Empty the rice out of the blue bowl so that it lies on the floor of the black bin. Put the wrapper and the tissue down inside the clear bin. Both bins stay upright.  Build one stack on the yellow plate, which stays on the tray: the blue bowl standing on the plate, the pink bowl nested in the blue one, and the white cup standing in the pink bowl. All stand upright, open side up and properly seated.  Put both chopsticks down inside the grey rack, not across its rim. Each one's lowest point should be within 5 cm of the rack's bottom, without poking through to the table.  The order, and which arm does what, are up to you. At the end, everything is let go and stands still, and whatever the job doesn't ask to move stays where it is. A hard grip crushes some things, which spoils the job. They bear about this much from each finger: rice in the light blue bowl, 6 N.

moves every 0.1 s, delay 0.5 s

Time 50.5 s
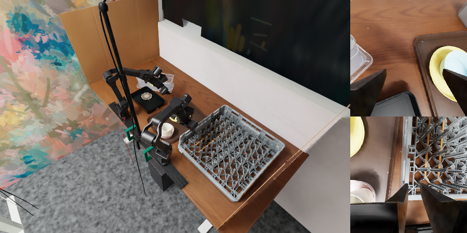C548 R517735439531595508569483430019 L485740536563576517540487409086

R448513525500495499500 L460485534503485502500
R456512522500497499500 L467487528503488502500
R471508515 L479492518502493502500
R482505509 L487495511501495501500
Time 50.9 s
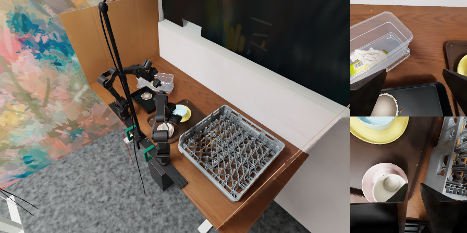C548 R489739452533594512581479445019 L464732556552576539564495423086

R493502504 L495498505
R498500501 L498499502
hold
hold
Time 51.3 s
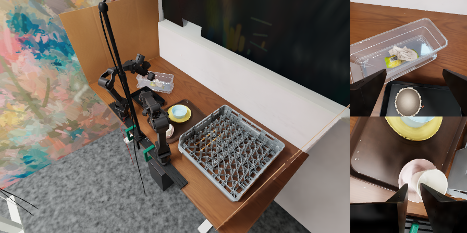C548 R473744460534593514583477449019 L451728566543575549576499435086

hold
hold
R500506500
R500511500
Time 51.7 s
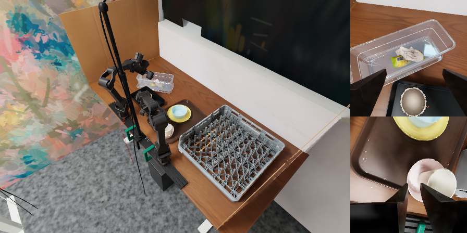C548 R470745462534593514583477449019 L449727569541575551577501437086

R501523501
R501534501
R503540499
R505539498
R505528498
R503518498
R501508500
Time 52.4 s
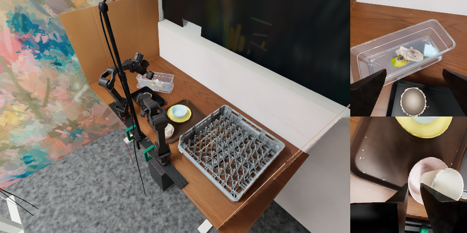C548 R471751462534593514583477449019 L449727568541575551577501437086

R502503499
hold
hold
hold
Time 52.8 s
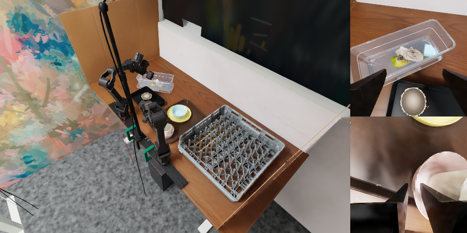C548 R472764461534593514583477449019 L449727568541575551577501437086

R499500500500500499482
R499500500500500499482
R500495500500500500495
R500491500
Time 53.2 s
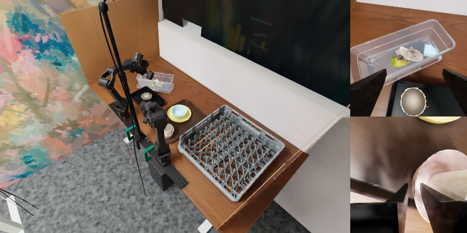C548 R472765461534593514583477449019 L449727568541575551577501437086

R500479500
R500471499
R503466504500502500498
R506467508500503500498
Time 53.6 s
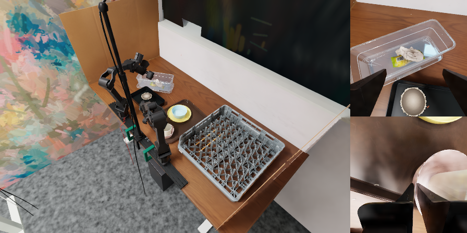C548 R472765461535593514583477449002 L449727568541575551577501437086

R512475520501505500498
R516485527500506499498
R522493539500507499498
R527497546500507499498
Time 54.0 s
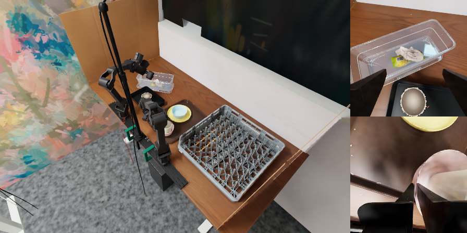C548 R473755461535593513582476449002 L449727568541575551577501437086

R531499553501507500498
R532500556501506500498
R530500553500505499498
R528500549500503499498
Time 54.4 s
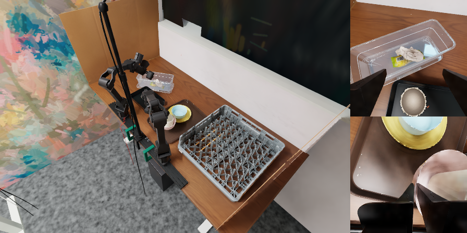C548 R478748472536593511578477442002 L449727568541575551577501437086

R522500539500502500498
R518498531
R512500521500501499498
R506499514
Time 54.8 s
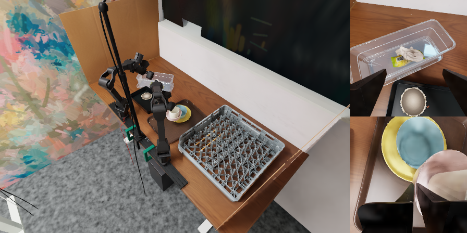C548 R491748494537593508572477435002 L449727568541575551577501437086

R502500505
hold
hold
hold
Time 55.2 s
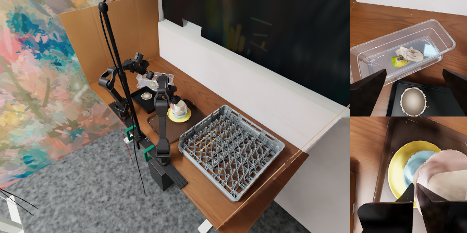C548 R499749507537593507571477433002 L449727568541575551577501437086

hold
hold
hold
R501508501
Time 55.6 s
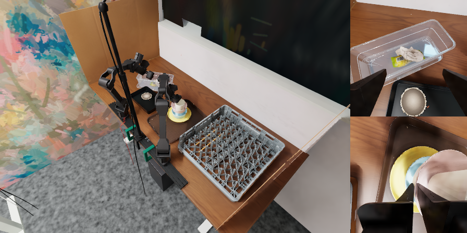C548 R499749508537593507571477433002 L449727568541575551578501437086

R503515502500501501498
R503519501
R502519501
R500517500
R499514501
R500508500
R499503500
hold
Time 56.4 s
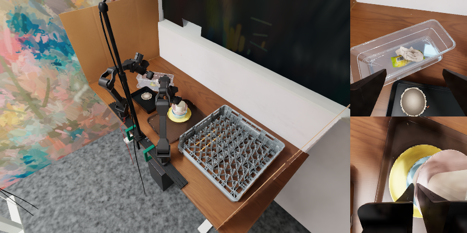C548 R500754508537593507570477432002 L449727568541575551578501437086

hold
hold
hold
R500500500500500500514
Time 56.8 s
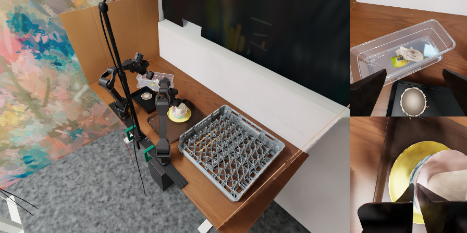C548 R500759508537593507570477433002 L449727568541575551578501437086

R500500500500500500511
R499495501500500500510
R498490501
R497478502500500500505
R495468504
R494463505
R493464504
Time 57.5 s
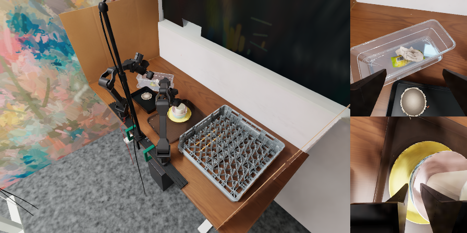C548 R500759509537593507570477433013 L449727568541575551578501437086

R495474503
R497483502
R498493501
hold
